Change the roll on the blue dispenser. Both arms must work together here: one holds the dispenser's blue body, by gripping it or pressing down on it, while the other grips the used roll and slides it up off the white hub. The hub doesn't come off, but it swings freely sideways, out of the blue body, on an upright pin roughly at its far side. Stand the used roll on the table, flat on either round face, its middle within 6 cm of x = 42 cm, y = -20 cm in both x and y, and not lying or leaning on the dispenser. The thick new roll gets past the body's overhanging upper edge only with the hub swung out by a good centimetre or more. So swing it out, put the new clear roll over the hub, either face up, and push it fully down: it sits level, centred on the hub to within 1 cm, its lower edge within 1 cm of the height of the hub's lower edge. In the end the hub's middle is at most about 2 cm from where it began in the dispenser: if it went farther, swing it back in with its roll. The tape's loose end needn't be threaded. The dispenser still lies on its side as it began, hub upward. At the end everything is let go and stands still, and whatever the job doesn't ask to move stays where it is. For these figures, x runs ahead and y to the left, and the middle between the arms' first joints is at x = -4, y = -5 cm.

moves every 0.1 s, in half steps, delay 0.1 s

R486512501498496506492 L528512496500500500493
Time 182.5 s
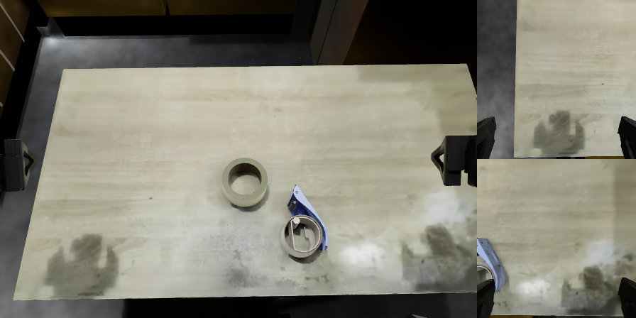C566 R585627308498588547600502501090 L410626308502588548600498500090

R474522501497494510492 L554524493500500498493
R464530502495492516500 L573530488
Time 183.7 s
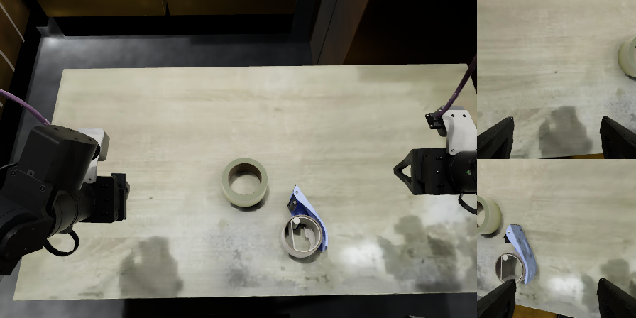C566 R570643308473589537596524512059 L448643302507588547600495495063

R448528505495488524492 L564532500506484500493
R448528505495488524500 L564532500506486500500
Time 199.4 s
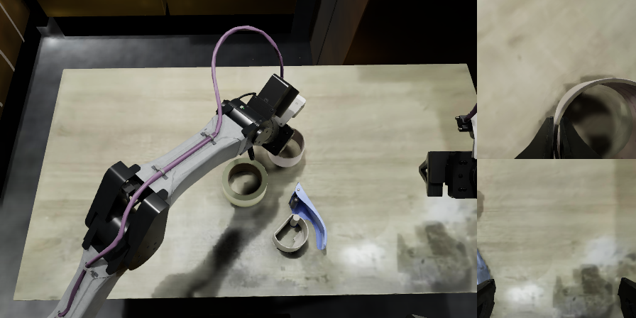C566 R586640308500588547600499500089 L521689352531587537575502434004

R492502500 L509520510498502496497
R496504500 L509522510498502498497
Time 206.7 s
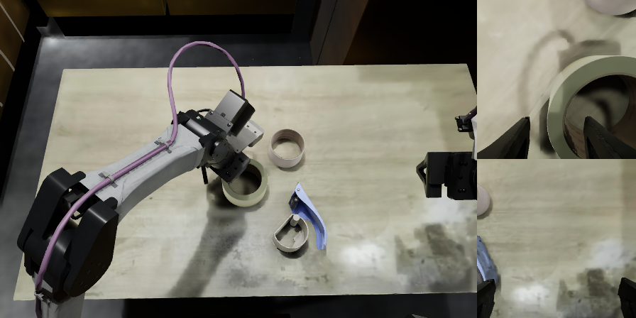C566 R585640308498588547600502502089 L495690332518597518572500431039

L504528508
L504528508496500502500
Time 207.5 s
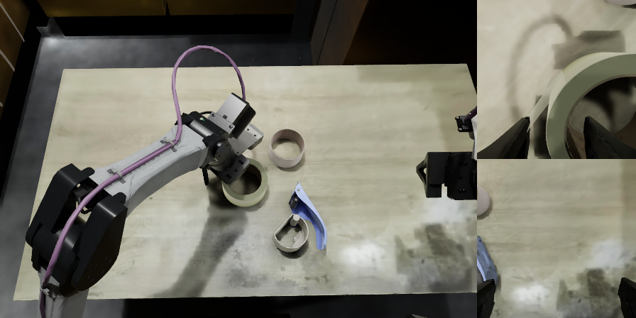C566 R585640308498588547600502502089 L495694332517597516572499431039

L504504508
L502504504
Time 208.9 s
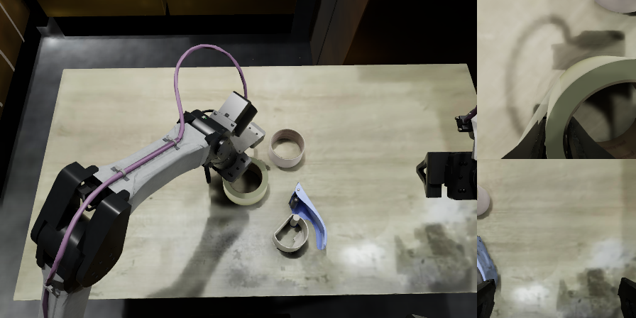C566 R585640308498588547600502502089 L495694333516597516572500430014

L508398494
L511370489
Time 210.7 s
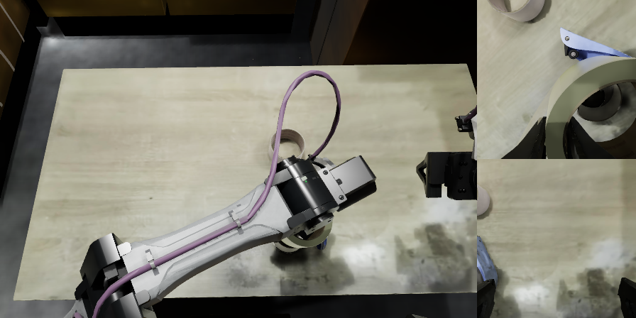C566 R585640308498588547600502502089 L521666302498595532576522439014

L511498481512490505490
L509498483510494501490
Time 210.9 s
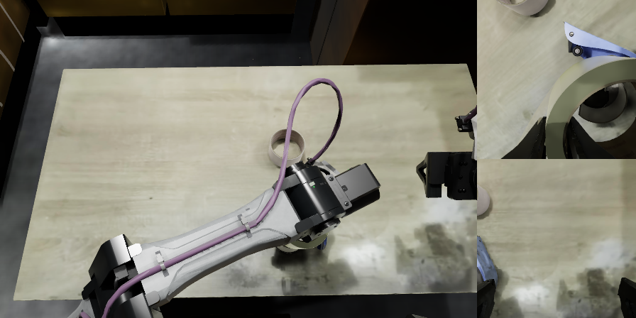C566 R585640308498588547600502502089 L522668300496594534576525441014

L504498494510494499490
L498502500508494500490
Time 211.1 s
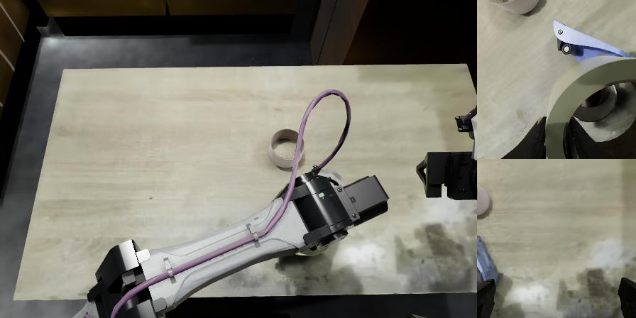C566 R585640308498588547600502502089 L524668298496594534576525441014

L496508500508494502490
L496510500506496502490
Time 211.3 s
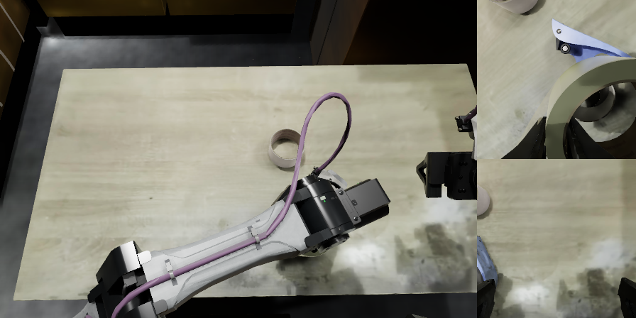C566 R585640308498588547600502502089 L524669298495594535577525442014

L496510500508496502490
L498510500506496502490
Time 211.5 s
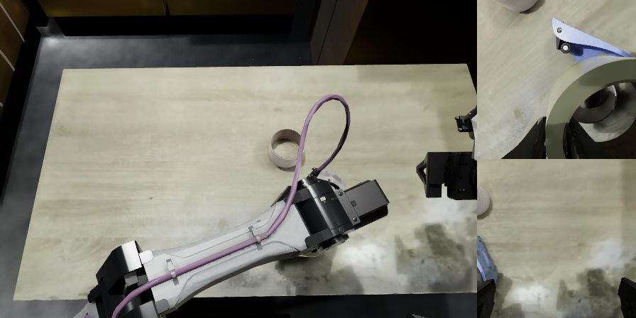C566 R585640308498588547600502502089 L524670298495594535577526442014

L496506500506498502490
L498500500506498502490
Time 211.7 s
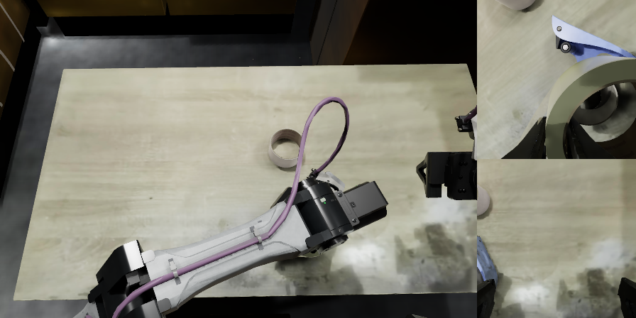C566 R585640308498588547600502502089 L524671298495594535578526442014

L498498500506498502490
L496498500506498502490
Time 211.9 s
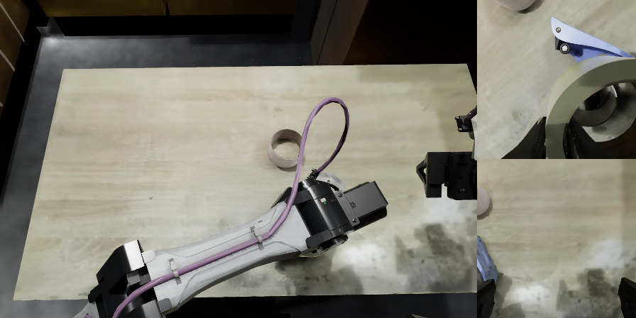C566 R585640308498588547600502502089 L524671298495594535578526443014

L496498500506498502490
L496498500506498502490
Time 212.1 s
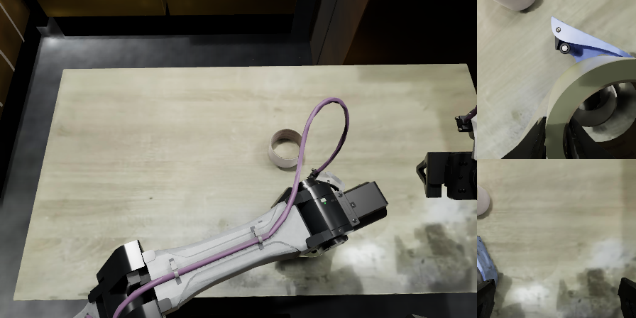C566 R585640308498588547600502502089 L524671298495593535578526443014

L496496498506500502490
L496496500
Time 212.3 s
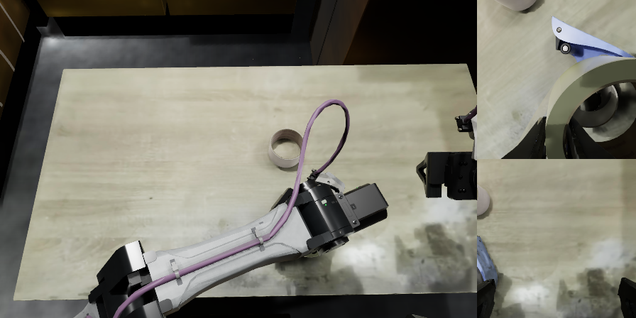C566 R585640308498588547600502502089 L524672298494593536578527443014

L498492500
L498488502
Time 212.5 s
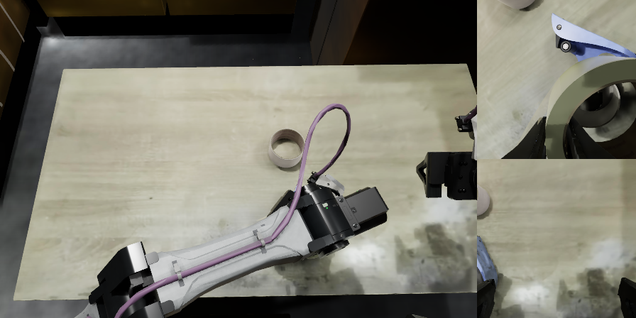C566 R585640308498588547600502502089 L523673298493593537577528443014

L500486502
L500488502
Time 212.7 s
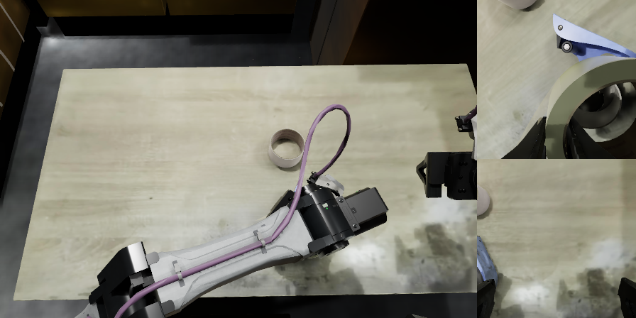C566 R585640308498588547600502502089 L523673298493593537577529443014

L500488500
L500488500
L498494500500500500490
L498502502498500502490
L498508502
L500516504498500504490
L502524502498500506490
L502532502496500506490
L502536506496500506490
L502542508496500506490
L500544508494500504490
L498548508494500502490
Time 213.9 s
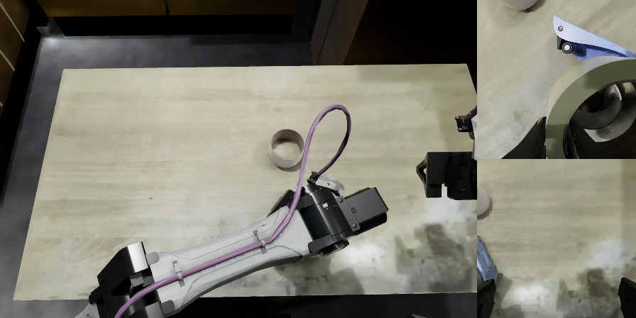C566 R585640308498588547600502502089 L524673298493592538577528444014

L494550506490502499490
L494544508488502493490
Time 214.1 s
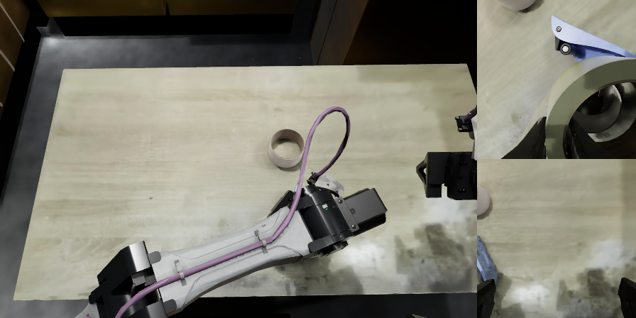C566 R585640308498588547600502502089 L523677299492593537577529444014

L498530508483502483490
L506512508482504473490
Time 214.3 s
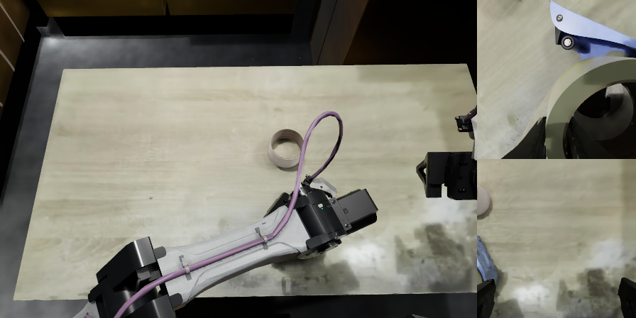C566 R585640308498588547600502502089 L521681299492594534578527443014

L510508505480504469490
L512512503480506469490
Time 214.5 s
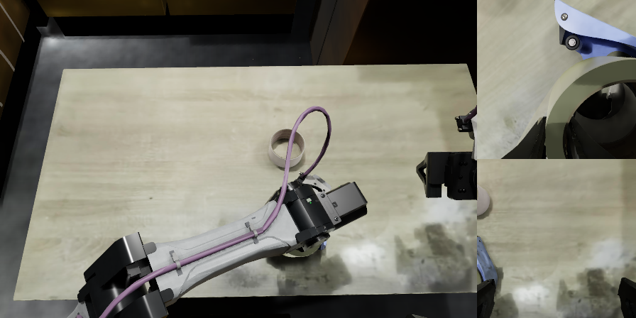C566 R585640308498588547600502502089 L520681300497595531580520443014

L512510503480506469490
L512508503482506469490
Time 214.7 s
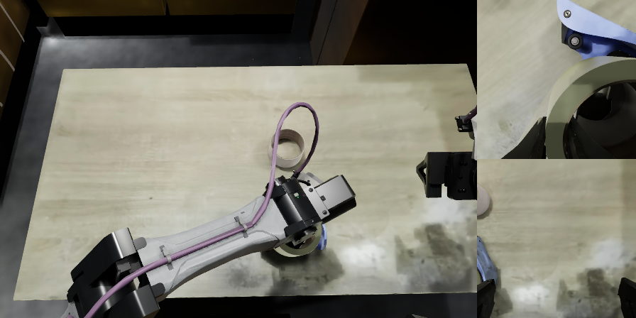C566 R585640308498588547600502502089 L519683300502596526581514442014

L512508503485506475490
L510510505489506479490
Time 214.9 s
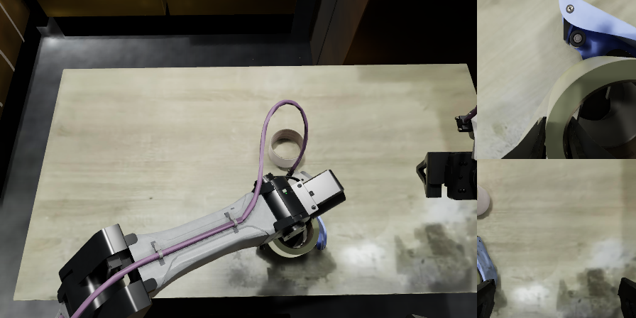C566 R585640308498588547600502502089 L518684301507597523581508442014

L510516501491498484490
L508522496493490488490
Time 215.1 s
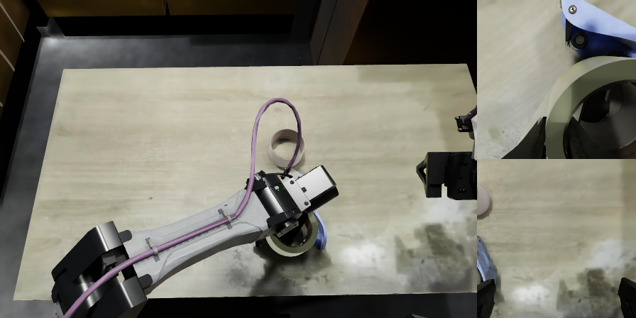C566 R585640308498588547600502502089 L517686301509597522582505442014

L509524489495478490490
L509526483496466492490
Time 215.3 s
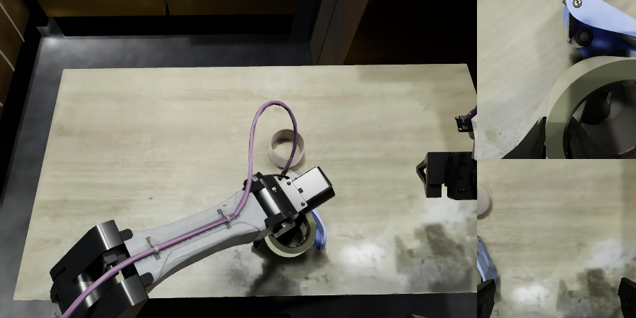C566 R585640308498588547600502502089 L517688301509597522584504446014

L509524481498458494490
L511524479498456496490
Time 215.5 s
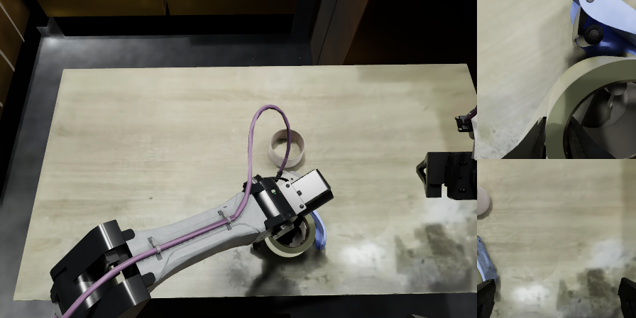C566 R585640308498588547600502502089 L517688300508597523589503454014

L509524483498468498490
L507528488496470500490
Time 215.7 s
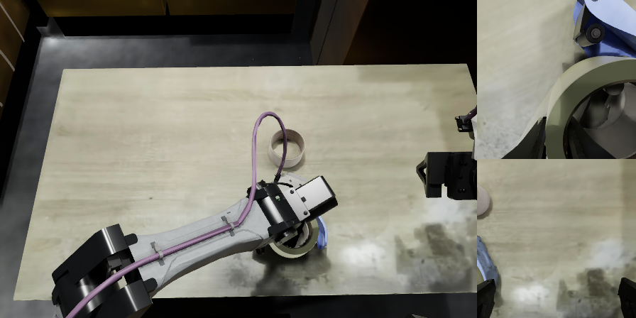C566 R585640308498588547600502502089 L518688298508597524593502462014

L505532490496468500490
L505536490494468502490
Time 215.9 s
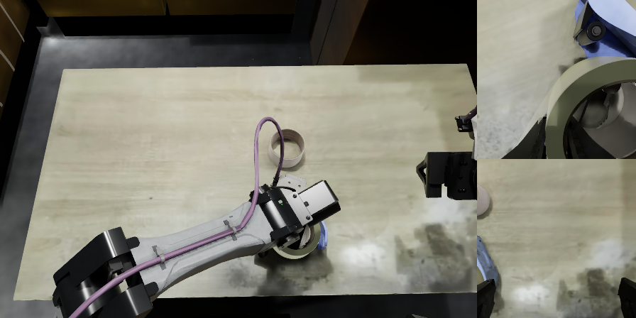C566 R585640308498588547600502502089 L517688298507597525595501469014

L509538489494472500490
L513538489494476500490
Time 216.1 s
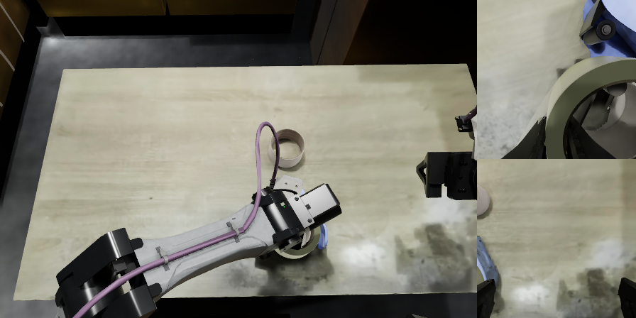C566 R585640308498588547600502502089 L517690297505597525597501476014

L512532493496484500490
L512526497496490500490
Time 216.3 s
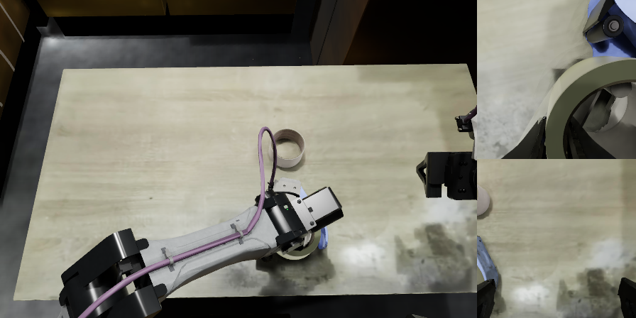C566 R585640308498588547600502502089 L518691296504597525598501481014

L510522499496496502490
L510522499
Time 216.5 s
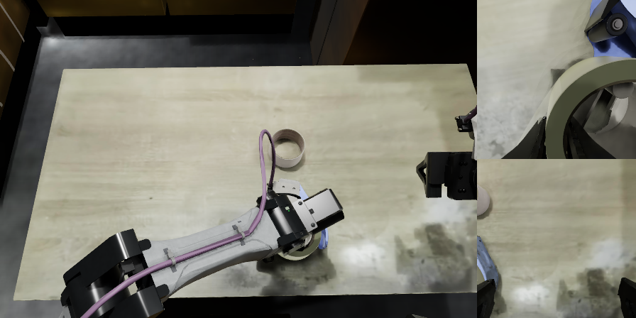C566 R585640308498588547600502502089 L518691296504597525598500483014

L510522499
L508524500
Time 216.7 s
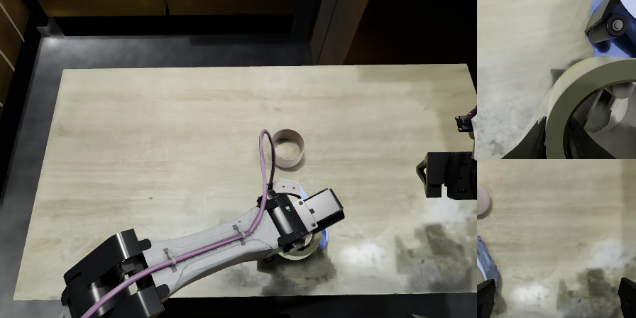C566 R585640308498588547600502502089 L518691296504597524599501483014

L508520500
L504512498
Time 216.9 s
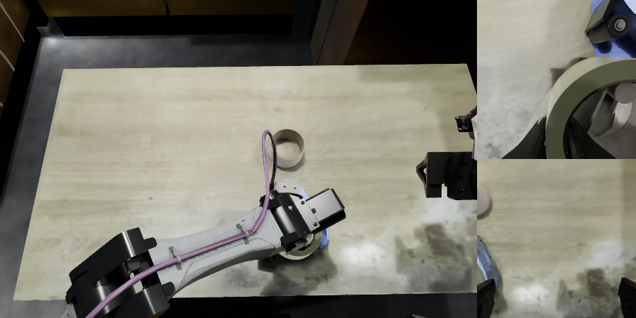C566 R585640308498588547600502502089 L518693296502597524599502483014

L504502498
L502502496
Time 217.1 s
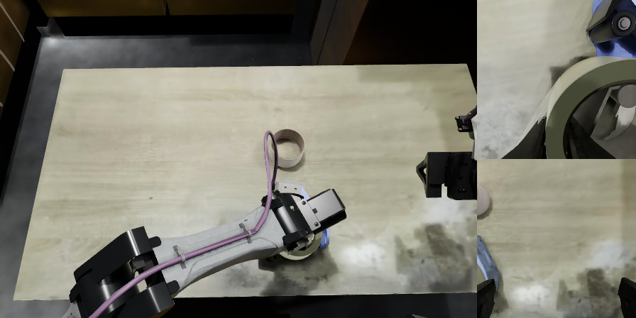C566 R585640308498588547600502502089 L519694297503597524599501483014

L500502496
L500502498
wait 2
L500502498500500500514
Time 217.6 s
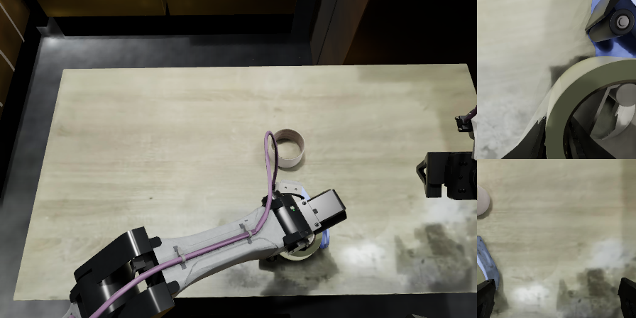C566 R585640308498588547600502502089 L519694296503597524599501483014

L500502500500500500508
L500500500500500500505
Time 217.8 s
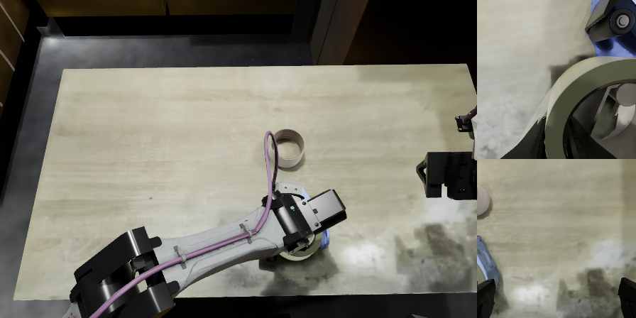C566 R585640308498588547600502502090 L519694296503597524599501483024

hold
hold
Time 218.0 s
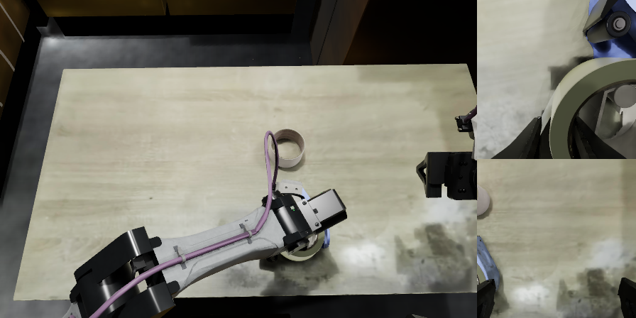C566 R585640308498588547600502502090 L520693297504597524599500483021

L498502498
hold
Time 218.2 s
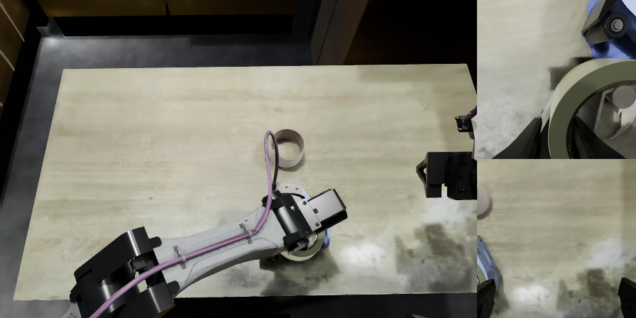C566 R585640308498588547600502502090 L520693297504597524599500483021

L498482498502500496500
L498464498504500492500
L498444498505500488500
L498426498507500486500
L498412498507500484506
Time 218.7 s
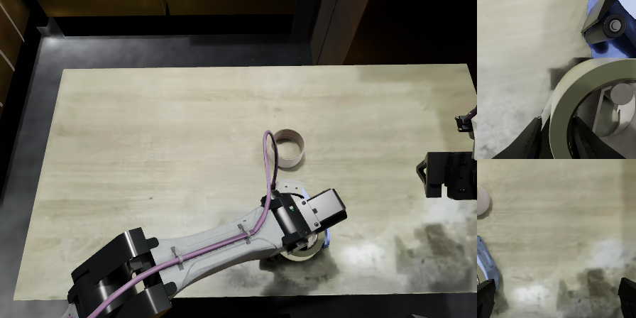C566 R585640308498588547600502502090 L520690297506597525599498483021

L496408496507500484506
L491404490505500490535
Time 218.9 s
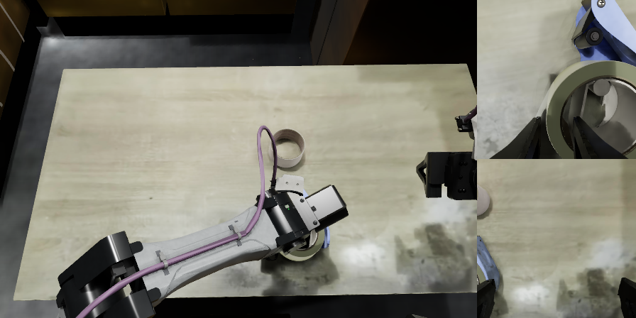C566 R585640308498588547600502502090 L521684297511596527598494483026

L487396485502500494532
L487384481502500498540
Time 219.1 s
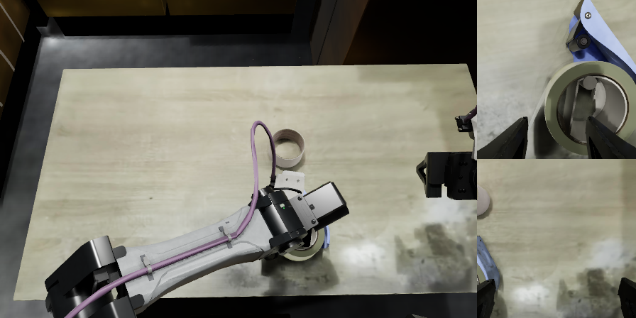C566 R585640308498588547600502502090 L520678296512595527598493483057

L487376479502500498532
L481406481500498498519
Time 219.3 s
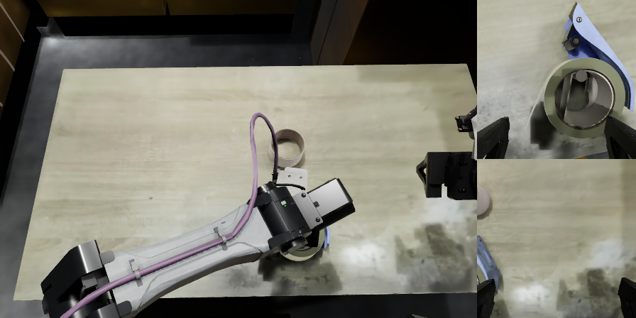C566 R585640308498588547600502502090 L522670295513595528598491482085

L475442485
L473472489
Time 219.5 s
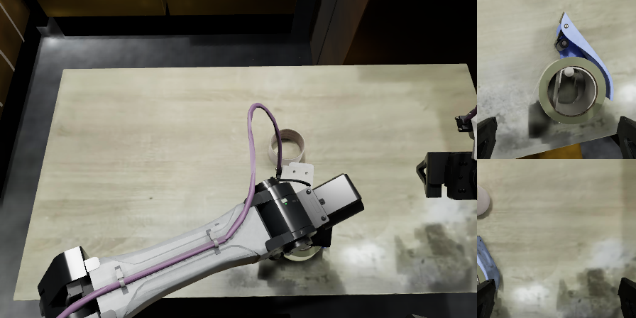C566 R585640308498588547600502502090 L522665295515595528598490482088

L480482493
L486482497
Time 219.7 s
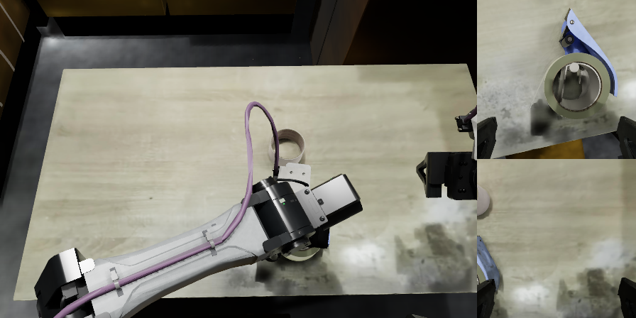C566 R585640308498588547600502502090 L520665294512595527598492482088

L490480499
L492480500
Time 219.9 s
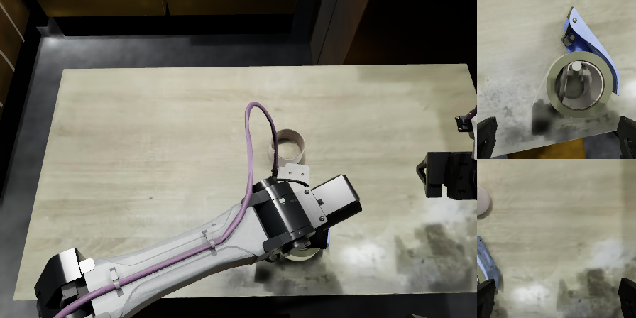C566 R585640308498588547600502502090 L520665294512595527598492483088

L494482500
L496490500
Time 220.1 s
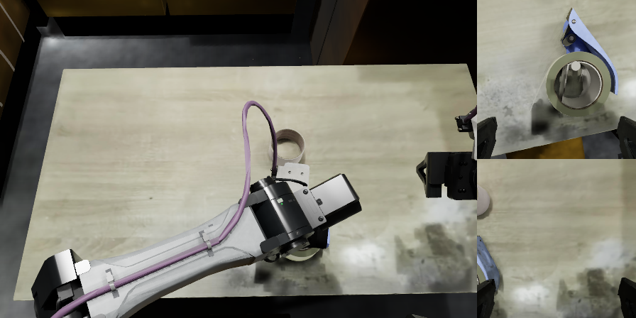C566 R585640308498588547600502502090 L519663294513595528598491483088

hold
L498506500
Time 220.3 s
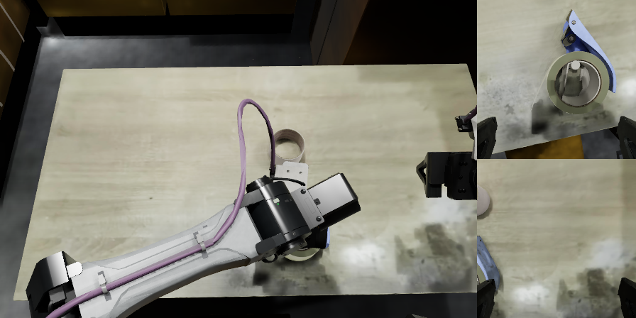C566 R585640308498588547600502502090 L519662293514595528598491483088

L500506500
L500506500
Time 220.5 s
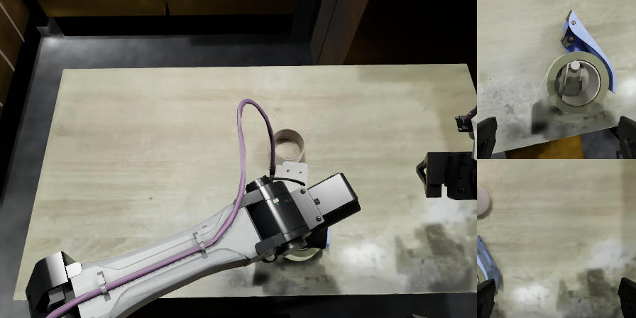C566 R585640308498588547600502502090 L519662293514595528598491483088

L500506500
L500506500
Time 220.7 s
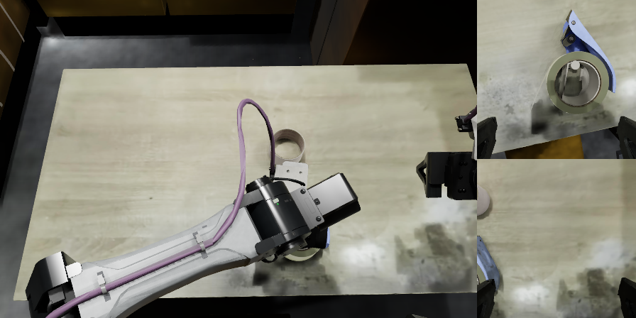C566 R585640308498588547600502502090 L519662293514595528598491483088

L500506500
L500506500
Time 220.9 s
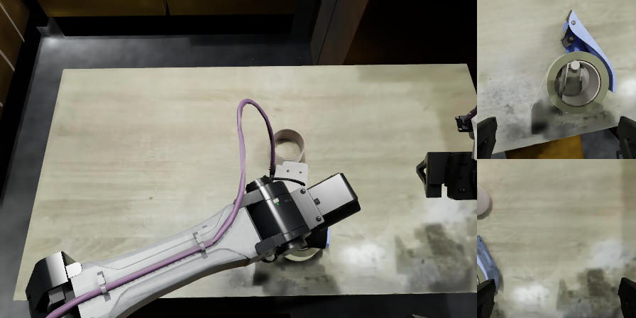C566 R585640308498588547600502502090 L519662293514595528598491483088

L500506502
L500506502
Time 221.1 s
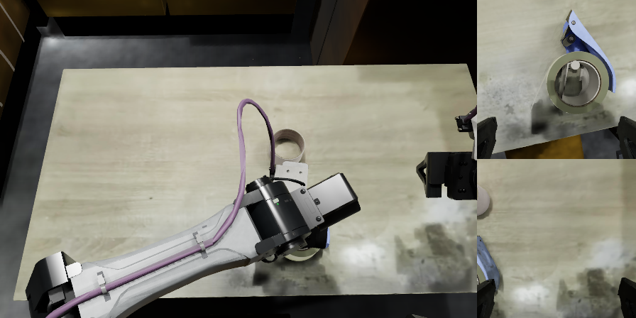C566 R585640308498588547600502502090 L519662293514595528598491483088

L500506500
L500506500
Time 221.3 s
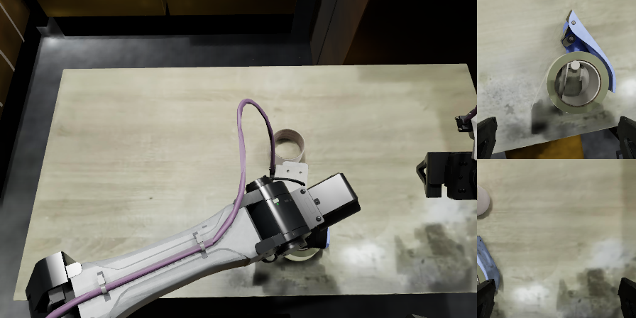C566 R585640308498588547600502502090 L519662293514595528598491483088

L500506500
L500504502
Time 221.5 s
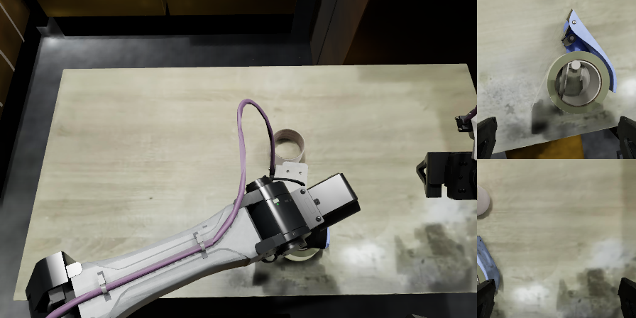C566 R585640308498588547600502502090 L519662293513595528598491483088

done
